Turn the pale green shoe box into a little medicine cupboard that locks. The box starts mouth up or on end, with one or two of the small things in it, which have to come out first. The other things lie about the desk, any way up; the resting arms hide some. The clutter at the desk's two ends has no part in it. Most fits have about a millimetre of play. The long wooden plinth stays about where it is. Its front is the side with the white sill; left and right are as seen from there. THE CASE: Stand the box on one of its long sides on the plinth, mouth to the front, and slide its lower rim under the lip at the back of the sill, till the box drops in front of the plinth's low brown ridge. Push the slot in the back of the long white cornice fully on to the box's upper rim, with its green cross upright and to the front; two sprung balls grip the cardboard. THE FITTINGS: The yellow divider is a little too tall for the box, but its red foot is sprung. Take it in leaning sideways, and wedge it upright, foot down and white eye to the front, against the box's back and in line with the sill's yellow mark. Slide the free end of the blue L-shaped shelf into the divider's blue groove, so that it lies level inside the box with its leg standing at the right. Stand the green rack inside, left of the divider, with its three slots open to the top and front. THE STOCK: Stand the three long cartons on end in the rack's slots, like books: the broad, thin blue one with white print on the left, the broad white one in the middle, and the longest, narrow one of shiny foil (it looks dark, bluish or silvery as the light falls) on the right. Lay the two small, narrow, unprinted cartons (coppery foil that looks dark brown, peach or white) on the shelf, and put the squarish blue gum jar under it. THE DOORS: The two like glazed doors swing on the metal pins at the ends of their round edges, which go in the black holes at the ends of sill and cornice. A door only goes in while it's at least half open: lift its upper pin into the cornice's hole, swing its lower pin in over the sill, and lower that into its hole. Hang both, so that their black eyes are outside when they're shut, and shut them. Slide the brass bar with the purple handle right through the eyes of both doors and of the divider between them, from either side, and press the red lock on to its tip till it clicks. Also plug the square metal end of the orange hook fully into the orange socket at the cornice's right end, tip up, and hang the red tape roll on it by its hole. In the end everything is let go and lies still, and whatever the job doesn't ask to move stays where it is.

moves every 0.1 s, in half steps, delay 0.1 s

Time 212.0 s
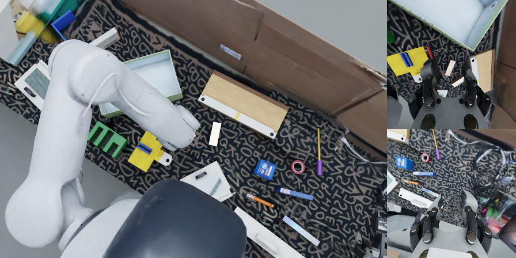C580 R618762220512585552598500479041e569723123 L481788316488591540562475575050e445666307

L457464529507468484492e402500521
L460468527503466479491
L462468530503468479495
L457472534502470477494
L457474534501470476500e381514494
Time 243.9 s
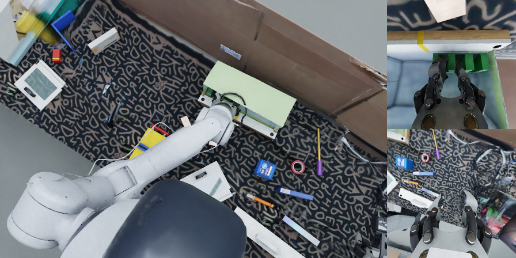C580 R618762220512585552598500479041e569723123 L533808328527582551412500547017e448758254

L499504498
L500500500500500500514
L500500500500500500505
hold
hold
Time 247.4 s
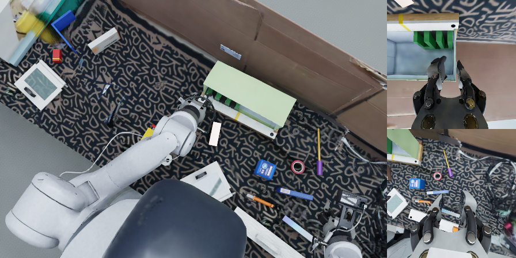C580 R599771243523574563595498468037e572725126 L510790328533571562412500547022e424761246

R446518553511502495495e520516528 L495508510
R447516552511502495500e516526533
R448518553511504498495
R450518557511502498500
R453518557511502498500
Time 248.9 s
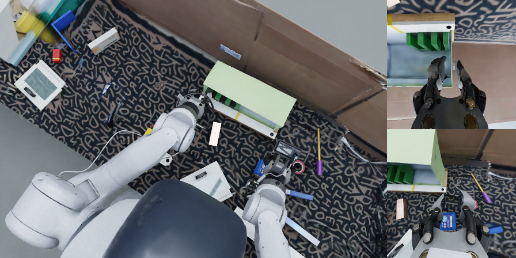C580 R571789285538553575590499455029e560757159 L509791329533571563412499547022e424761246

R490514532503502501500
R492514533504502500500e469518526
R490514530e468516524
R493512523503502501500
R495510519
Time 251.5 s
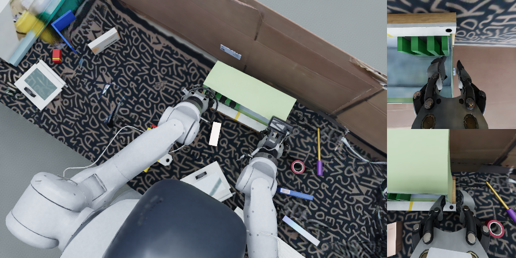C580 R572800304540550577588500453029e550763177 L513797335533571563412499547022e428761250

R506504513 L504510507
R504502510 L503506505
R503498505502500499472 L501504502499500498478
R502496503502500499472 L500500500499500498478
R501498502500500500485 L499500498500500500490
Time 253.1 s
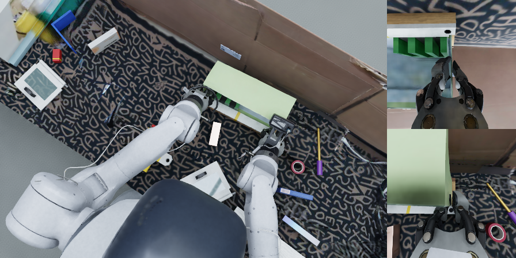C580 R573801305540550577588500453002e550763178 L513798336533570563412500547002e428761250

R498500497 L499502494
R498498497 L500502496
R496498498 L500502496
L500502496
hold
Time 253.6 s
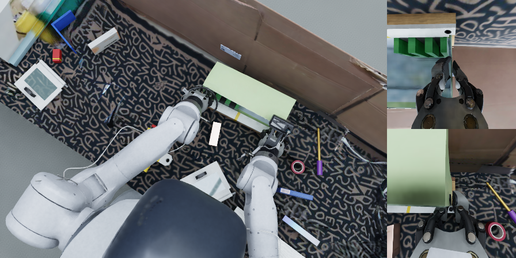C580 R573801304540550577588500453002e550763177 L512798336533570563412500547002e428761249

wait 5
R497500499
hold
hold
R499500498500500500525 L502502499498502501524
R499500498500500500525 L502502499498502501524
R502502499499500498517 L499498503500500500517
R503506498 L495496508
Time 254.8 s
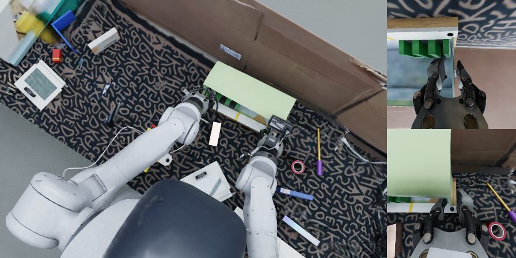C580 R572800304540549577589500454025e549763176 L513799334534571561412500548025e427761249

R505506497 L496496509
R507506496 L496496509
R507506496 L496496509
R502500487 L491488501
R496494479 L487480494
R491490466 L484472482
R486486459 L482466476
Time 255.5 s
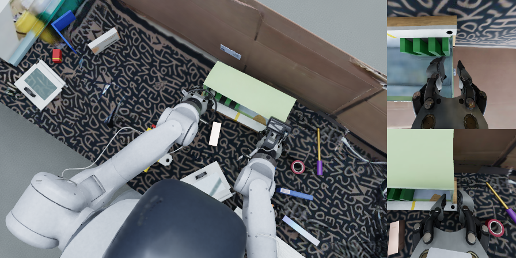C580 R570797301540549577589500454025e550763173 L511796332533572561412500548025e426761248

R481480451 L480456468
R480476444 L476452465
R490490464 L487470480
R500504486 L495490496
R506508494 L495498503
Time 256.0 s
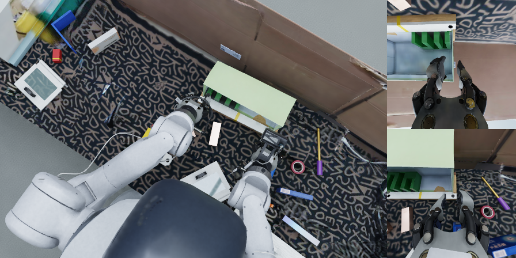C580 R565792293540549577589500454025e550763166 L508788325534571561412500548025e422761245

R506508494 L496498505
R506508494 L496498505
R506508494 L498498504
R507506496 L498498504
R507506496 L498498504
R505506497 L498498504
R505506497 L496498505
R505506497 L498498504
R505506497 L498498504
R505504497 L498498504
R503502498
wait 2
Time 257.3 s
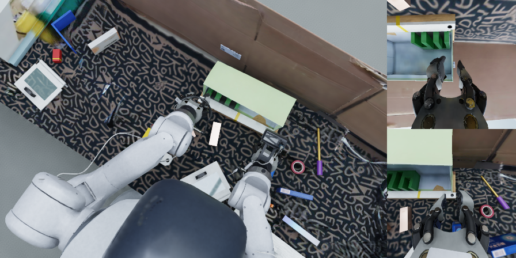C580 R566793293540549577589500454025e551762164 L508788326533571562412500548025e421761245

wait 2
R503500493503484498500 L489488497515498509500
R506500487507468496500 L478478495529496517500
R516500476505466492500 L481482484530500519500
R513500475504464491500 L482482486530502519500
R511496477503464489500 L481482488532502520500
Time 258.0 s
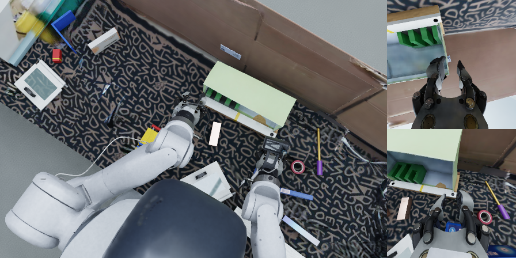C580 R565792290520545587598498478025e559757157 L502783326522558578412477542025e418761243

R513498475503464489500 L481486488532504520500
R512494478502464487500 L484490489530506522500
R519496477499466484500 L482490490528506523500
R515492479499466484505 L483490492529506524500
R515492479497466483505 L482492494529508524500
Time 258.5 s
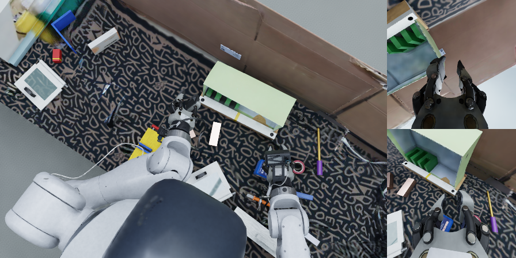C580 R566791284494543590598487512027e571747150 L496777325515537592421449534025e411759243

R513490480497466483506 L483494496526512524500
R514490482496466482500 L483492496527512525500
R513490480495466480505 L483494496527512525500e468490498
R513490480495468480500 L485496495526514526500
R512490478492470479505 L483498499524514527500
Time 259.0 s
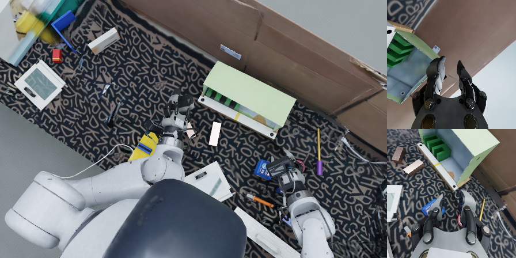C580 R568790279474550583586474543035e581738150 L492773325519515597438426524025e403757244

R512490478489470479500 L484496501524514527500
R511488479488470477505 L486496500522516528500
R510486482490470476500 L486498500520518528500
R509486480487472475500 L487498501520518528500
R511488479485474476500 L487496501521518530500
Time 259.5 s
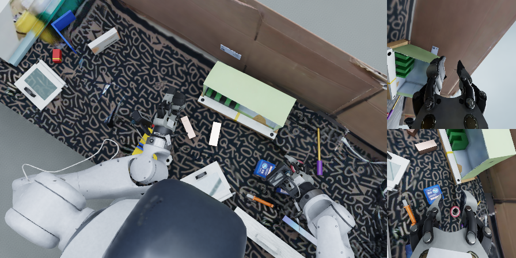C580 R570788272465566566564465568040e587731152 L488771327531501595461409514025e393752249

R509488480485476476500 L488496503520518528500
R509490480484476475500 L486498504518520529500
R506490480481478474500 L486498504518520529500
R506490480481480474500e523474526 L485498507518518529500e461464520
R502494480481482477500e523472530 L485498507516520530500
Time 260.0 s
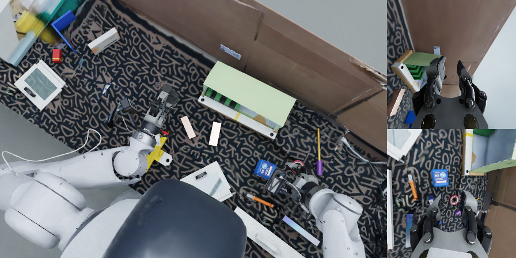C580 R571788265470583546540467585040e591727157 L484770328547495588488401501025e383743256

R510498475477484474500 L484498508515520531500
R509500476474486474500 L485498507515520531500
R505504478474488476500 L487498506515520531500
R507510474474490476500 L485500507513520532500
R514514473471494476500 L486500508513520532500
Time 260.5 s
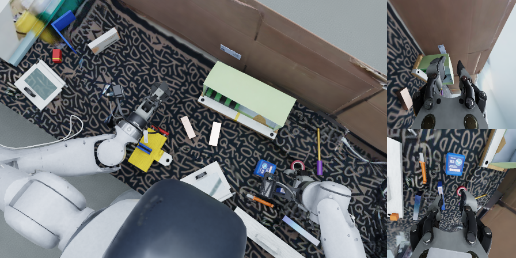C580 R575791256487597520525483595040e596721166 L481769330563500577515402488025e374730265

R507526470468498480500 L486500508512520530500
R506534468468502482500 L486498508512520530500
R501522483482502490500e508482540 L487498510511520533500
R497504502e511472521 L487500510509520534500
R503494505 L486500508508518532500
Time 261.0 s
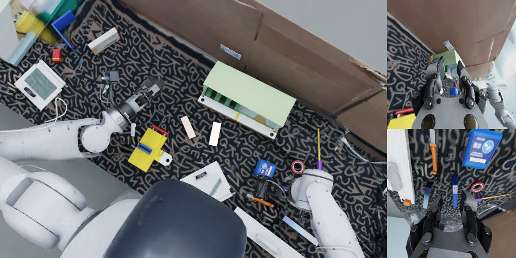C580 R576796250500600500525500597040e598718175 L477769333575514564541413472025e369712275

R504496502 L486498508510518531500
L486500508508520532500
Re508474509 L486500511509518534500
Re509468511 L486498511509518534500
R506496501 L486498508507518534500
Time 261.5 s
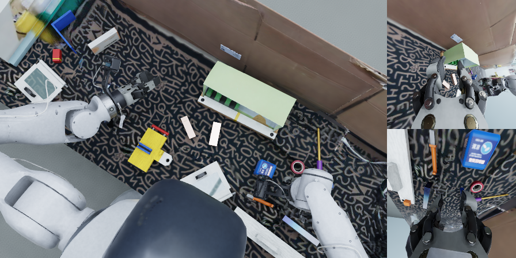C580 R576796250500600500525500597040e599714177 L474769335578534553559431457025e369694281

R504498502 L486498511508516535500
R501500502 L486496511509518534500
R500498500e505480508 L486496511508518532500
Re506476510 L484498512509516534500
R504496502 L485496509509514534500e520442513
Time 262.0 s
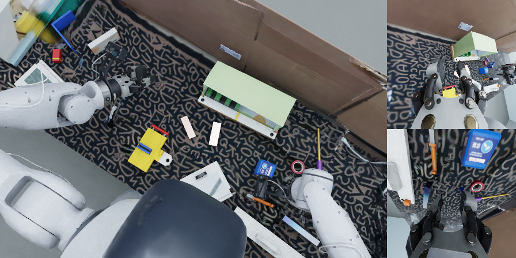C580 R576796250500600500525500597040e600711178 L470769338572554545569456443025e372679285

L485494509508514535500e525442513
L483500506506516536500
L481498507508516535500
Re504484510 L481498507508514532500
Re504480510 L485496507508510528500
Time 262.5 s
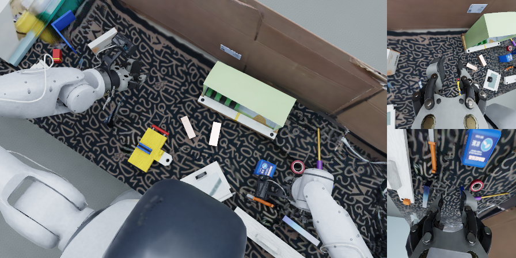C580 R576796250499600500525500597040e601709178 L465768340557571541571482432025e377668287

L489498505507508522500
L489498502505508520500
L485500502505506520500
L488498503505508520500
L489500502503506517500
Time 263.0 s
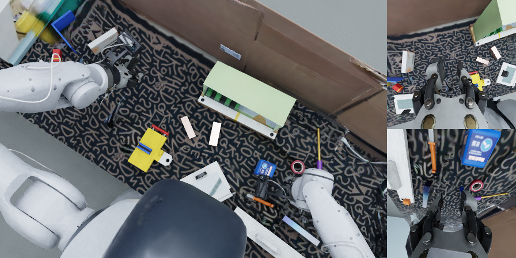C580 R576796250500600500525500597040e601707179 L462767341547578541568498426025e381662288

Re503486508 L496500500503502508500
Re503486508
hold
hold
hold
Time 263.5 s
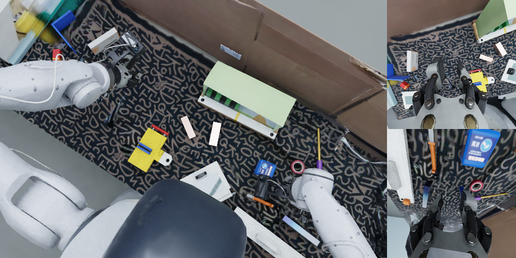C580 R576796250500600500525500597040e601705180 L462767341545579542567500426025e383661289

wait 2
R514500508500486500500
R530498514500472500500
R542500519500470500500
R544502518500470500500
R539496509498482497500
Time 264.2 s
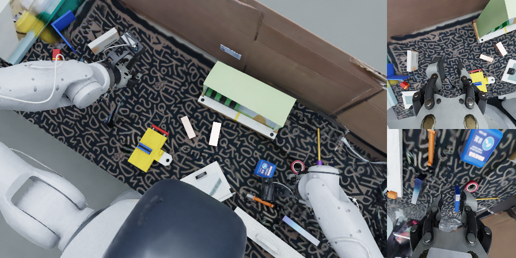C580 R583797253498600500502500600040e601700184 L462767341545579542567500426025e383661289

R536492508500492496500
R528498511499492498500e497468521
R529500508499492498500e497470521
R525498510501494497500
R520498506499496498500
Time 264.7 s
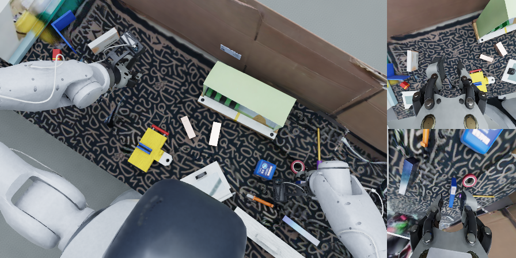C580 R590796256500600500495500600040e601691189 L462767341545579542567500426025e383661289

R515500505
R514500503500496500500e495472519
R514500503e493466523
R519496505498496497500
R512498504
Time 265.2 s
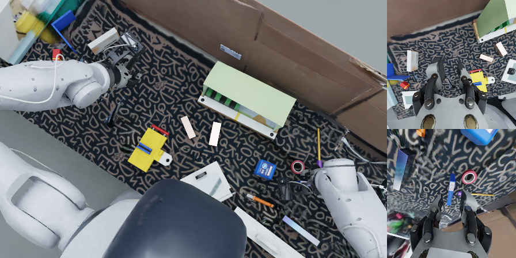C580 R593796257500600500492500600040e600687192 L462767341545579542567500426025e383661289

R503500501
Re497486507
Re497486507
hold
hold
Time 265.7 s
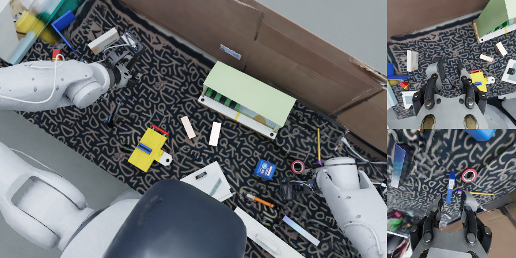C580 R593796257500600499492501600040e600686194 L462767341545579542567500426025e383661289

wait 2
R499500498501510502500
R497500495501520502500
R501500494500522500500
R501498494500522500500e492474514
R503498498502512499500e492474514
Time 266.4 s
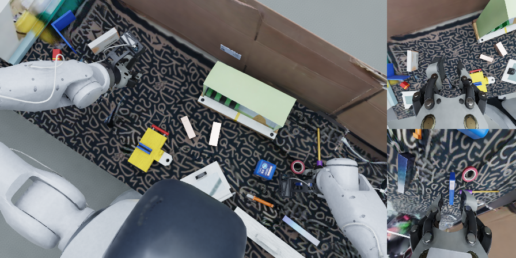C580 R592796256498600500509500600040e599685194 L462767341545579542567500426025e383661289

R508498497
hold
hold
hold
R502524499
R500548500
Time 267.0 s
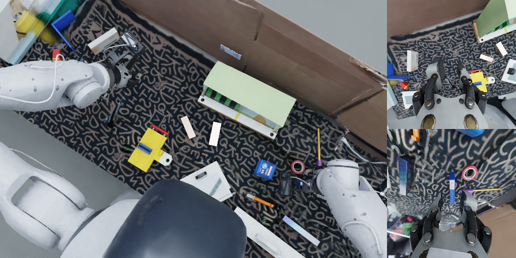C580 R593799256500600501509499600040e598683197 L462767341545579542567500426025e383661289

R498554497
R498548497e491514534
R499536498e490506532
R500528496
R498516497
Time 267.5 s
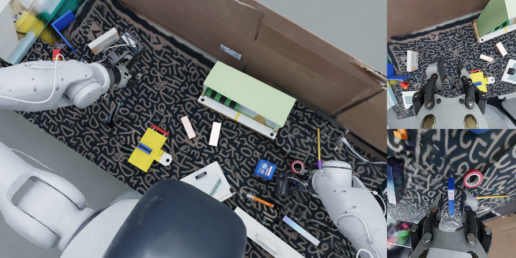C580 R593808256500600501509499600040e597686201 L462767341545579542567500426025e383661289

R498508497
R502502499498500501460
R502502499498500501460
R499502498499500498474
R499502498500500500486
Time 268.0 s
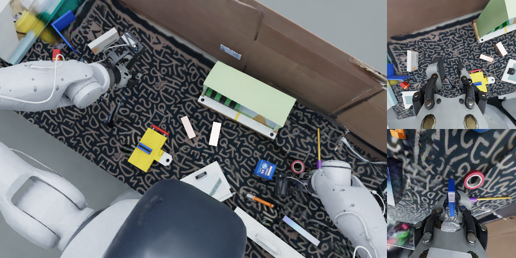C580 R593808256500600500508500600015e597687202 L462767341545579542567500426025e383661289

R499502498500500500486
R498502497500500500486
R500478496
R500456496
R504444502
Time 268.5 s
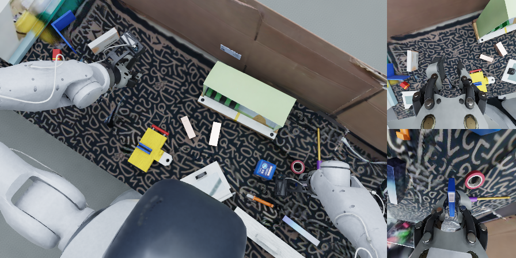C580 R593803256500600500508500600015e597684201 L462767341545579542567500426025e383661289

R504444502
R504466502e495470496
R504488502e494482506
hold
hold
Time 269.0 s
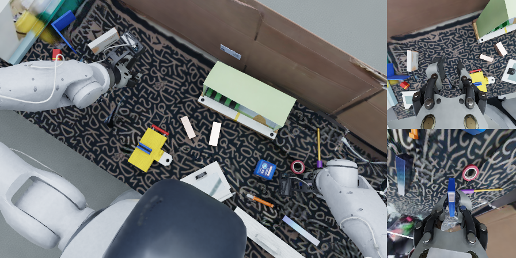C580 R594797256500600500508500600015e597679198 L462767341545579542567500426025e383661289

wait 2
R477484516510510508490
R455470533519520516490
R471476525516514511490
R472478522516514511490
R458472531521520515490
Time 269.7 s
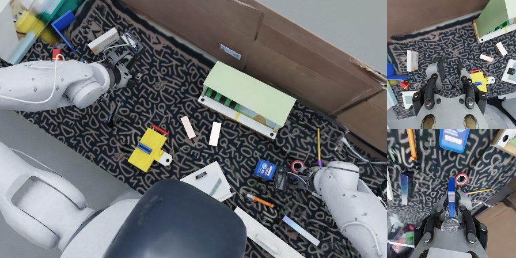C580 R584792262490598515523488597015e598678193 L462767341545579542567500426025e383661289

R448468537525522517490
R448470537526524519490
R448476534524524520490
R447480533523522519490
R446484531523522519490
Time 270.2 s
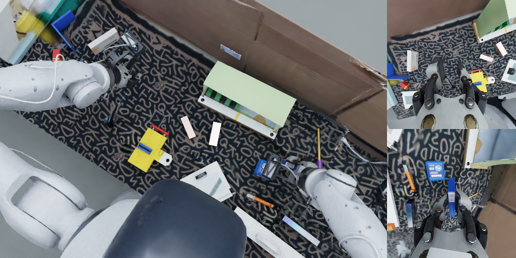C580 R572785272481590538544473586015e600681187 L462767341545579542567500426025e383661289

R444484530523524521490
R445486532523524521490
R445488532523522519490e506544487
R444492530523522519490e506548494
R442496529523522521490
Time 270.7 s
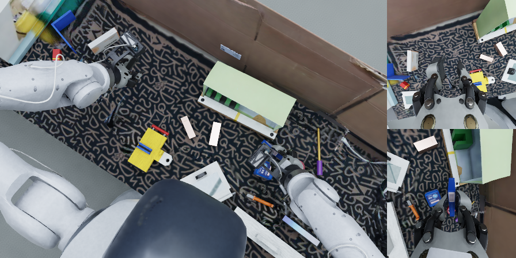C580 R558780283479573565568464563015e601690185 L462767341545579542567500426025e383661289

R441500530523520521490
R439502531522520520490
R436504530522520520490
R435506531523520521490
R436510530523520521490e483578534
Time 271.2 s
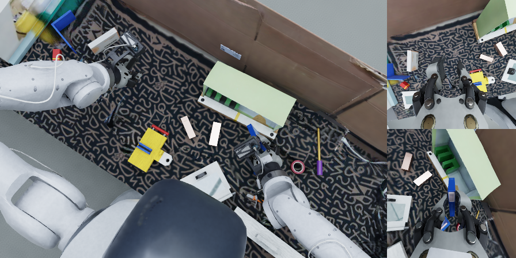C580 R545779293483552584585465538015e599703192 L462767341545579542567500426025e383661289

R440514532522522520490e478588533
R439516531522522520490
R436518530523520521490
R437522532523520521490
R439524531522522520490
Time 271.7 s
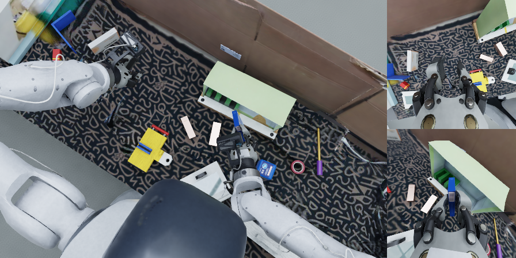C580 R532781302496529596596474512015e589726199 L462767341545579542567500426025e383661289

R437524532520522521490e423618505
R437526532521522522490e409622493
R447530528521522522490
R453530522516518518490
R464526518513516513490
